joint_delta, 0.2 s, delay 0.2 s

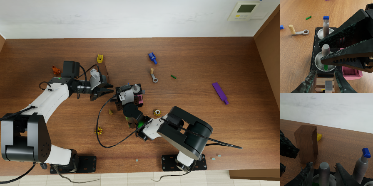R joints 54 100 29 63 34 5, 317 31 155, 93 34 -12, 34 -94 0, 27. L joints -5 90 55 -30 60 62, 312 81 168, 15 -88 -45, -99 -16 -1, 23. Camera -46 -36 878, 43 -2 -90, -2 -100 2

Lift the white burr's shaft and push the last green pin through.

R510483490490511505501 L511468483506497475501
